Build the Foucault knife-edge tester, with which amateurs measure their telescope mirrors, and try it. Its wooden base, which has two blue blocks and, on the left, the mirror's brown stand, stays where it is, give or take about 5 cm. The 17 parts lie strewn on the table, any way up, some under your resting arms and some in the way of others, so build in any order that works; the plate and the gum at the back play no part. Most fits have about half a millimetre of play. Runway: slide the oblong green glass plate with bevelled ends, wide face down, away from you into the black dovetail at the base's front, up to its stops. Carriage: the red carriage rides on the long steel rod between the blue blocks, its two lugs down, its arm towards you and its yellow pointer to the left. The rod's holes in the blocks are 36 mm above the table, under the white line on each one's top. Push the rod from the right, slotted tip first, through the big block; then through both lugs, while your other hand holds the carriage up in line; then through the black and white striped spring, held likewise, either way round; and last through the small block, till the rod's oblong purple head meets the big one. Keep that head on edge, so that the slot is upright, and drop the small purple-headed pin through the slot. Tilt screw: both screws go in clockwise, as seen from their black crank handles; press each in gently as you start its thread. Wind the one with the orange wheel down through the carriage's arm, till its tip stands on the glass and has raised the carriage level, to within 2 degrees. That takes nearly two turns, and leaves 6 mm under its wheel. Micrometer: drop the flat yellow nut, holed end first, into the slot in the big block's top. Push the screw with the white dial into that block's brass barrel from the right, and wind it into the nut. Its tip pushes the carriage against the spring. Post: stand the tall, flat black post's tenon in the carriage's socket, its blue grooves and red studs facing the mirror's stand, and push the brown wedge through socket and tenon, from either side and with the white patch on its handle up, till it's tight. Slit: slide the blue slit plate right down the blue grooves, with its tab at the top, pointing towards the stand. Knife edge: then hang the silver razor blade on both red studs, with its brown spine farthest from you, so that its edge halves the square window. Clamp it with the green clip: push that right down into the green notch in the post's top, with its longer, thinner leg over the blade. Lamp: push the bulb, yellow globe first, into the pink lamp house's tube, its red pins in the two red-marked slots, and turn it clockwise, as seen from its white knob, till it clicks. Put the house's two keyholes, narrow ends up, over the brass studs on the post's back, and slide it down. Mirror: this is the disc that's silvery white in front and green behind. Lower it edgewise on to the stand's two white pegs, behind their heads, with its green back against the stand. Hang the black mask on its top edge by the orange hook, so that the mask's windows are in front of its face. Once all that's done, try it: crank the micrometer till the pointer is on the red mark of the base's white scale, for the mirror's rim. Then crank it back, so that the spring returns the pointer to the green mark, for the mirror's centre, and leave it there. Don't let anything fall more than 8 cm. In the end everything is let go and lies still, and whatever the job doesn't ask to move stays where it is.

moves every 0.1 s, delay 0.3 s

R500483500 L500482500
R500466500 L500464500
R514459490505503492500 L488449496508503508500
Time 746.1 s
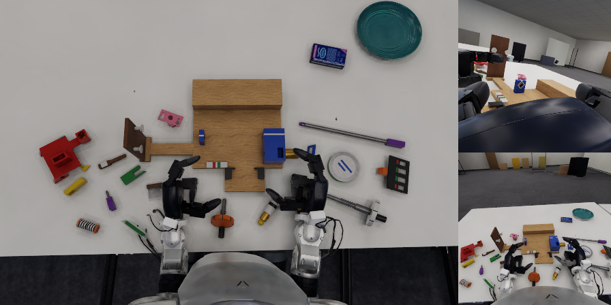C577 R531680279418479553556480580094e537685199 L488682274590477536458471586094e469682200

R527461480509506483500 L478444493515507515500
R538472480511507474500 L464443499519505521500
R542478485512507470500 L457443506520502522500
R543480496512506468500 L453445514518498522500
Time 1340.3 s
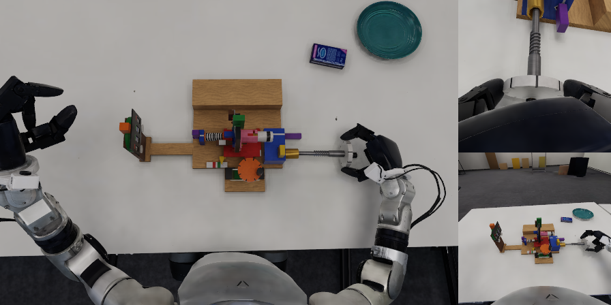C577 R570693292428569512499482598063e575669223 L443607293581515556483413547024e432655235

R496501500
R495501500
R493501500
R494501500
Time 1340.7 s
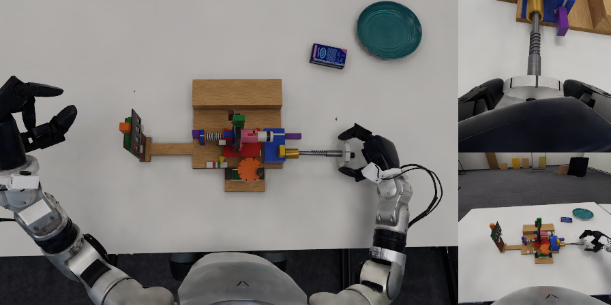C577 R569693292428568512499482598063e574669222 L443607293581515556483413547024e432655235

R494501500
R494501500
R494501500
R494501500
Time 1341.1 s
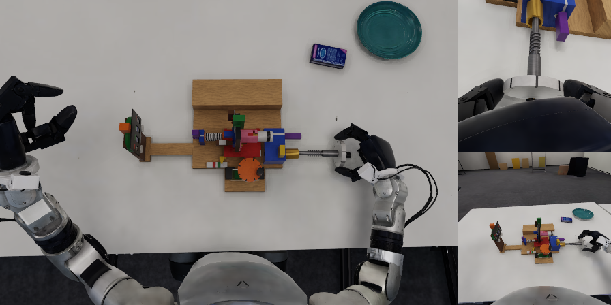C577 R566693292427567512499482598063e574670222 L443607293581515556483413547024e432655235

R493501500
R494501500
R494500500
R494501500
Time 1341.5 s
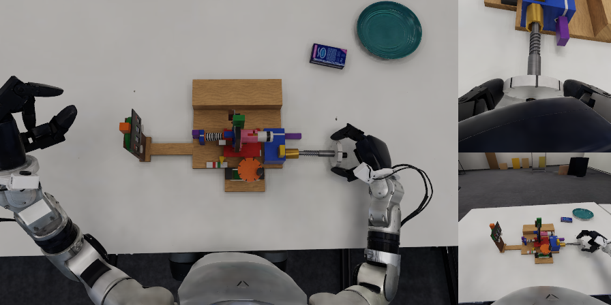C577 R564693292427567512499482598063e573671221 L443607293581515556483413547024e432655235

R494501500
R494501500
R493501500
R493501500
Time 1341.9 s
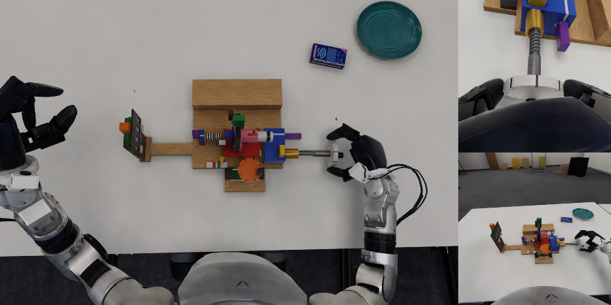C577 R562693292427567512499482598063e573671221 L443607293581515556483413547024e432655235

R492501500
R500500500500500500490
R500500500
R503500500
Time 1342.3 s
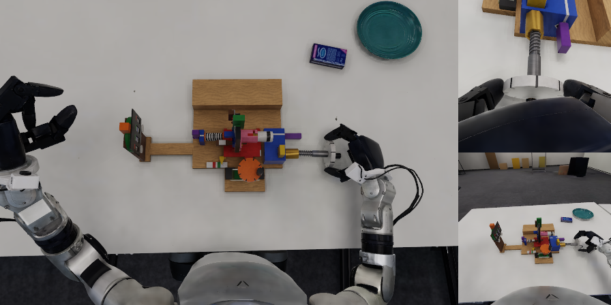C577 R560693292428568512501483599063e572672221 L443607293581515556483413547024e432655235

R503499500
R503498501
R503498502
R503498502
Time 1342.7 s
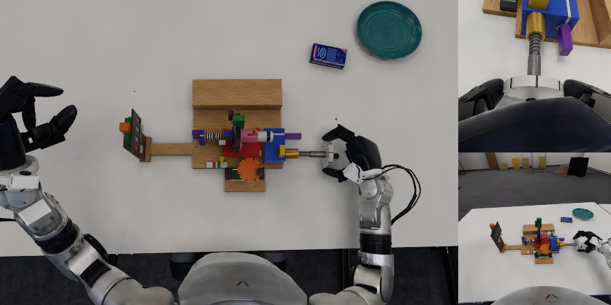C577 R559694291427568511500483599063e572672221 L443607293581515556483413547025e432655235

R503498502
R502497502
R502497502
R502497501
R502498501
R502498501
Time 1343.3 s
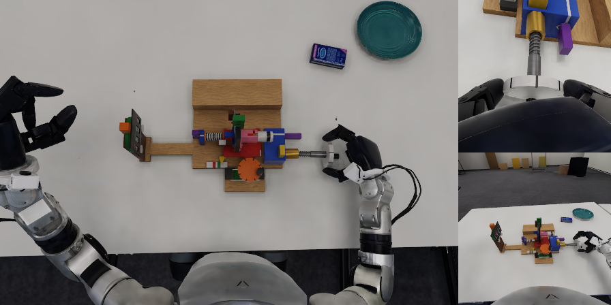C577 R560694292427568511500484599063e572672221 L443607293581515556483413547025e432655235

R501499501
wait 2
R498499501
R495499501
R494499501
R491500501
R488500500
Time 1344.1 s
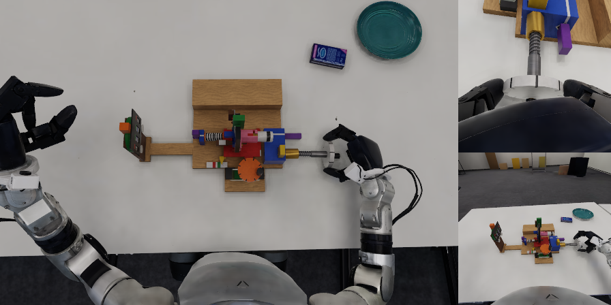C577 R560693292428568511500484599063e572672221 L443607293581515556483413547025e432655235

R488500500
R490501499
R489502500
R489502500
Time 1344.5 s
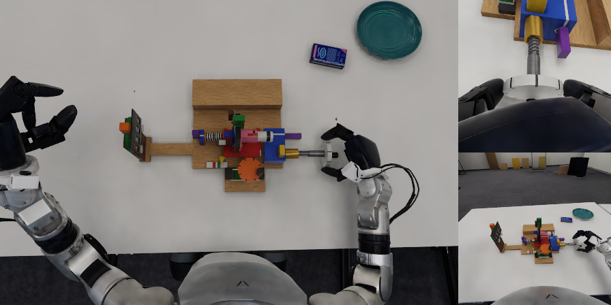C577 R558693292428568512501484599063e571673221 L443607293581515556483413547025e432655235

R488502499
R489502499
R489502499
R489502499
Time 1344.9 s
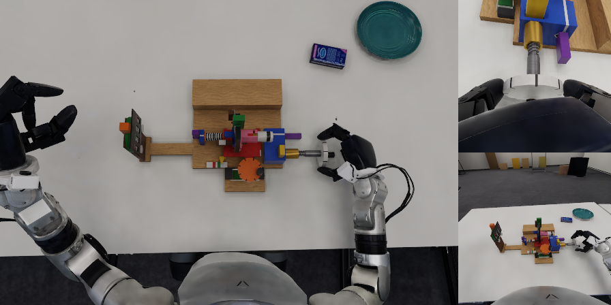C577 R556693292428568512501483599063e571673221 L443607293581515556483413547025e432655235

R488502499
R489502499
R488501499500498501490
R489501499
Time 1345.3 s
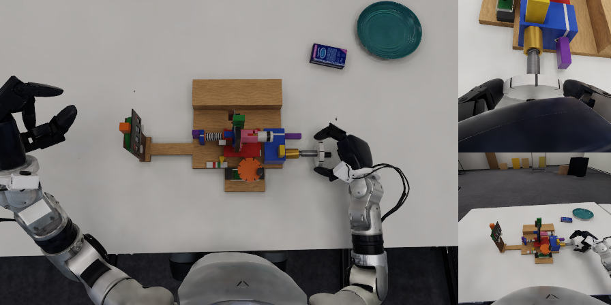C577 R554693292428568512501483599063e570674221 L443607293581515556483413547025e432655235

R488501499500497501490
R486500498501496502490
R485499498501495502490
R485499498501495502490
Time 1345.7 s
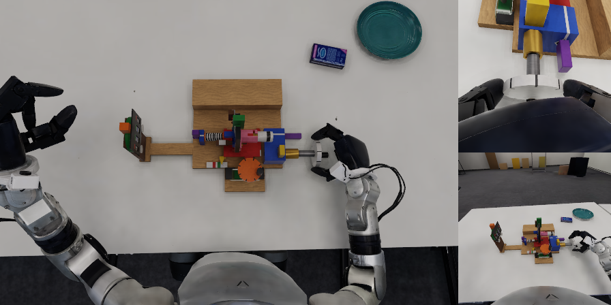C577 R552693292428568512502484599063e570674221 L443607293581515556483413547025e432655235

R500500500500500500490
R500500500
hold
hold
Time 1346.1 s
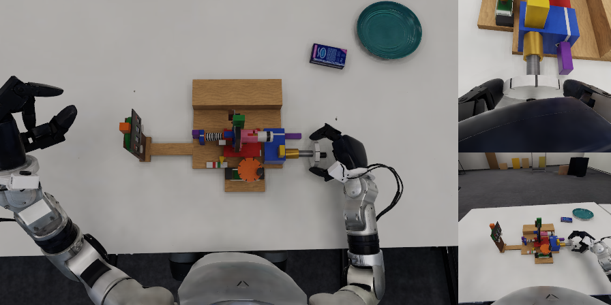C577 R551693292427568512502484599063e569675221 L443607293581515556483413547025e432655235

R498500500500499500520
R498500500500499500520
R499500500500499500511
R498502498499499500509
R499503498499500500507
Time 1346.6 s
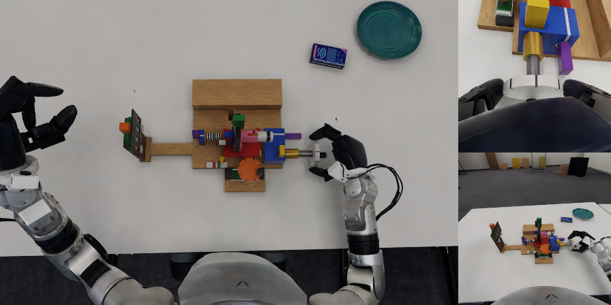C577 R551693292427568512502484599065e569675221 L443607293581515556483413547025e432655235

R499503498499500500506
R499502498499500500506
R499502499499500500505
R499502499499500500505
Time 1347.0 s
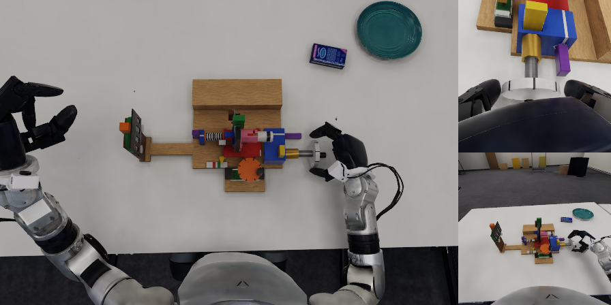C577 R551693293427568513501483599070e569675221 L443607293581515556483413547025e432655235

R500502499499500500505
R500501499500500500505
R500501499500500500505
hold
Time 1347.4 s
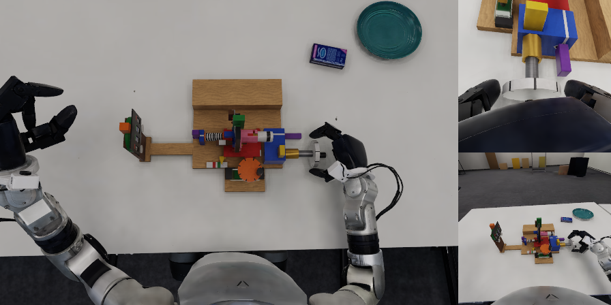C577 R551693292427568512502483599071e569675221 L443607293581515556483413547025e432655235

hold
hold
R505491500
R511483498
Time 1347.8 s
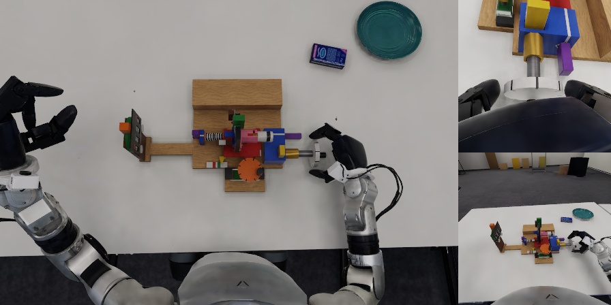C577 R551693292427568512502484599071e569675221 L443607293581515556483413547025e432655235

R516469498502499498500
R517458500504498497500
R520473502501499490500
R524493504499501483500
R521517504496503483462
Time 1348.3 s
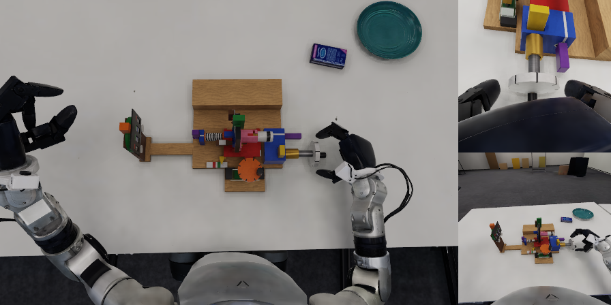C577 R555687291429570512500483599071e572672221 L443607293581515556483413547025e432655235

R516532503494504486462
R509531502495504492473
R506527502497504494487
R502520502498503496495
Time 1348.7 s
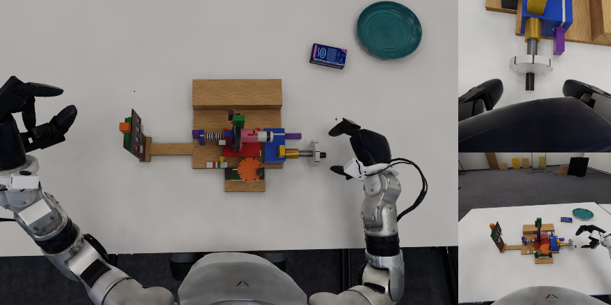C577 R561686292442581510497486599058e575669222 L443607293581515556483413547025e432655235

R500519501498503496500
R501512500498502497500
R503506500
R504502500
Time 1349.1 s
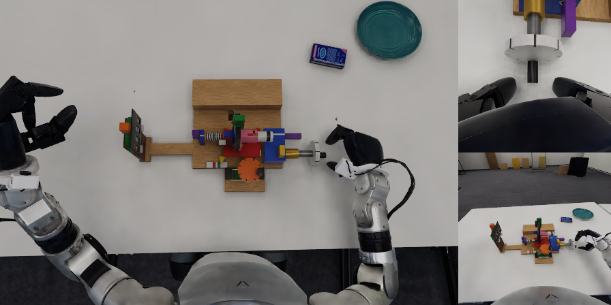C577 R562695292448585508499490599039e573670222 L443607293581515556483413547025e432655235

R504501501
R504501501
R503500501
R501498501
